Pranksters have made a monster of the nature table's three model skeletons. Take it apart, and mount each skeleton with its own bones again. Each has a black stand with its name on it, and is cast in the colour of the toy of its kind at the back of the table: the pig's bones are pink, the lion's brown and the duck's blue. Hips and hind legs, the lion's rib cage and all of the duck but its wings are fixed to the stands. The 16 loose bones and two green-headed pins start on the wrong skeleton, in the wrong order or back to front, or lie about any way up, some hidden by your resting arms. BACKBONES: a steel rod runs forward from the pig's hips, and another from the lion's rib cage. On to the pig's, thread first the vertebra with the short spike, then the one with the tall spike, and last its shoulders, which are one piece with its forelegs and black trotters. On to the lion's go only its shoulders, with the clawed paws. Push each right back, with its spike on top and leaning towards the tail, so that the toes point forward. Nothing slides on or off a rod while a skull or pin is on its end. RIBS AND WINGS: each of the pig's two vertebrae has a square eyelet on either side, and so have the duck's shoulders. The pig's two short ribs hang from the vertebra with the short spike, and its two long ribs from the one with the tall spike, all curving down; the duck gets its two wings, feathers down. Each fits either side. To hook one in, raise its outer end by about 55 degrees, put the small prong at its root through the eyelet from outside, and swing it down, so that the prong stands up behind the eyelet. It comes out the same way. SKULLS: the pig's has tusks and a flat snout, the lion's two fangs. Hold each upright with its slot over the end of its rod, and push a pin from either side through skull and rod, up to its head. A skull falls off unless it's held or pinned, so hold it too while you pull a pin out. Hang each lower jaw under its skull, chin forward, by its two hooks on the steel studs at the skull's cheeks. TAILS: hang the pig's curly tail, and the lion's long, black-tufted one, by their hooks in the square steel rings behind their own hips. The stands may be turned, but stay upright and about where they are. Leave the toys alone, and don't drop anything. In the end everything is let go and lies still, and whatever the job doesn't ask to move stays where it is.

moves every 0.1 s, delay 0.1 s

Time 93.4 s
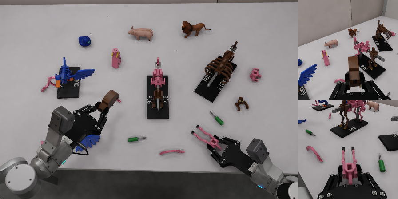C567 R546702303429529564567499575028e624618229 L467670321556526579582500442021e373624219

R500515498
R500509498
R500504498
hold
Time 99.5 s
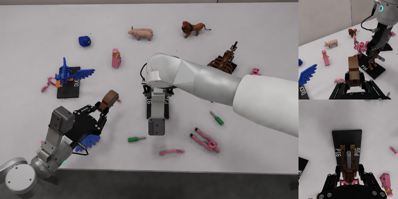C567 R505689337500598520400500501037e570598280 L467670321556526579582500442021e373624219

R500502500500500500464
R500501499500499500468
R500501499499499500473
R501501499499500500473
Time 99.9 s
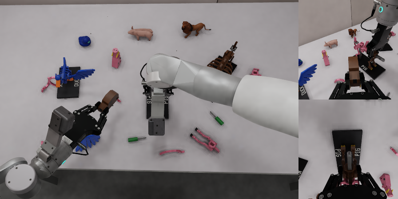C567 R505690337500598521400500501027e570598280 L467670321556526579582500442021e373624219

R501501499500500500473
hold
hold
hold
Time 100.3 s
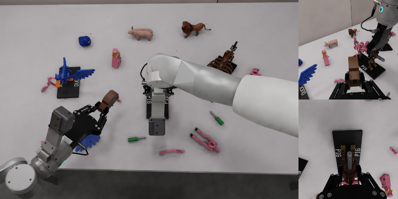C567 R505690337500598520400500501027e570598280 L467670321556526579582500442021e373624219

hold
R500501490
R500501482
R500501478
R501501477
R501501481
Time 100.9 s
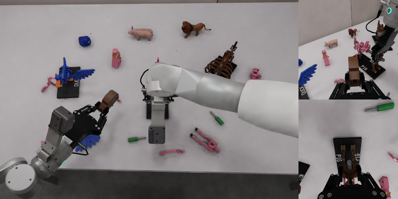C567 R505690331500598521400500501027e573597280 L467670321556526579582500442021e373624219

R501501486
R501501488
R501501488
R500501488
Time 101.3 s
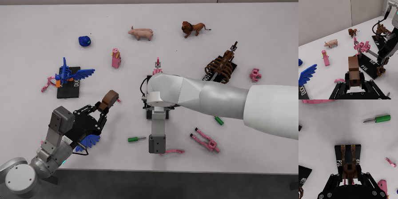C567 R505690325500598521400500501027e575596279 L467670321556526579582500442021e373624219

R500501488e499493499
R501501488e499492499
R501501488
R500499485
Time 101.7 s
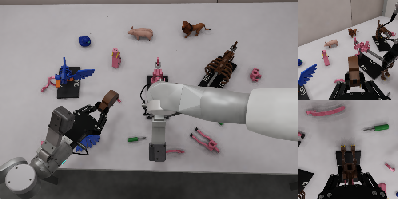C567 R505690320500598520400500501027e576594278 L467670321556526579582500442021e373624219

R501499480
R500499487
R500499496
hold
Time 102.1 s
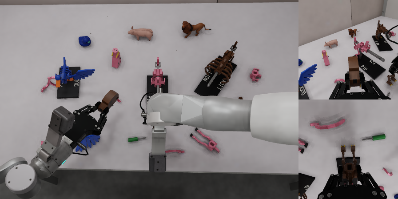C567 R505690314500598520400500500027e577593278 L467670321556526579582500442021e373624219

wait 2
R506490505500504500490
R512481509500507500490
R521479517501511500490
R529483522501515500490
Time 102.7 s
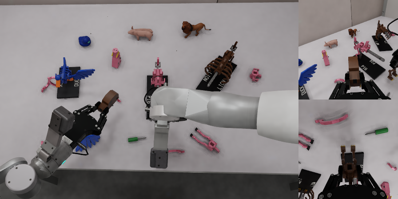C567 R509686316502598519400500508027e579591276 L467670321556526579582500442021e373624219

R531490523500516500490
R529495522500515500490e507490495
R522498516501512500490e502489496
R518498514502509499490
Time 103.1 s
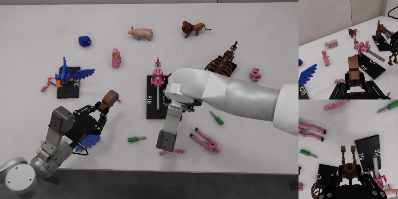C567 R521683324506598518404500529027e584588274 L467670321556526579582500442021e373624219

R523501516500511500490
R531503521500515500490
R532509521500516500490
R528515519500515500490e500504501
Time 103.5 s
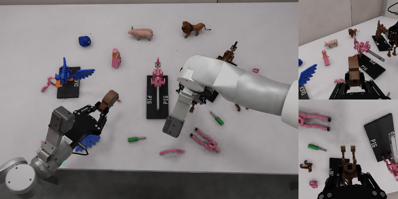C567 R532683331510598518411500546028e586588273 L467670321556526579582500442021e373624219

R522518516500511500490e496504503
R518516514500506499490
R512510512500503500490
R509505512
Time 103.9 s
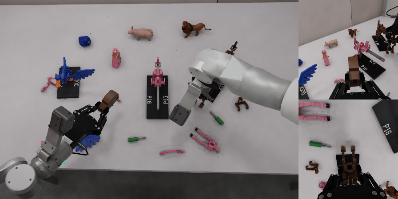C567 R540689337512598517418500558028e586590274 L467670321556526579582500442021e373624219

R505501508
R502501502
hold
hold
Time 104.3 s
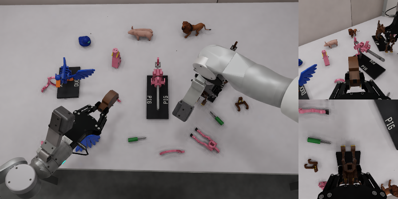C567 R542689340512598517419500558028e586591274 L467670321556526579582500442021e373624219

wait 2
R501501503
R503501506
R504500507
R504500507
R504500507
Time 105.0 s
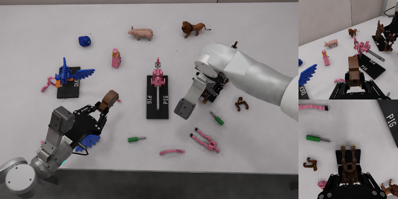C567 R544690342512598517419500558028e585592274 L467670321556526579582500442021e373624219

R505500508
R505500508
R504500507
R504501507
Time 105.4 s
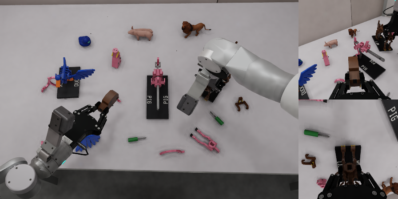C567 R546689345512598517419500558028e585592275 L467670321556526579582500442021e373624219

R505501508
R507500510
R507500511
R505500509
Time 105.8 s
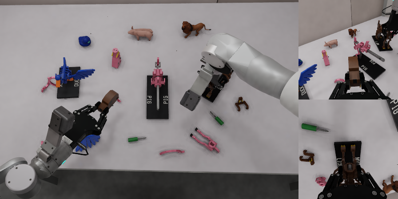C567 R548690348512598517419500558028e584593275 L467670321556526579582500442021e373624219

R504500507
R504500507
R504500507
R504500507
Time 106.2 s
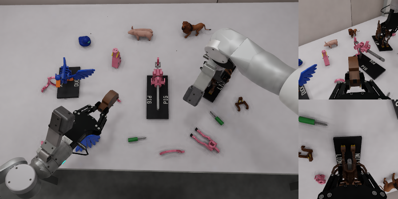C567 R550689351512598517419500558028e583594276 L467670321556526579582500442021e373624219

R502500504
R502500504
R503501505
R502500504
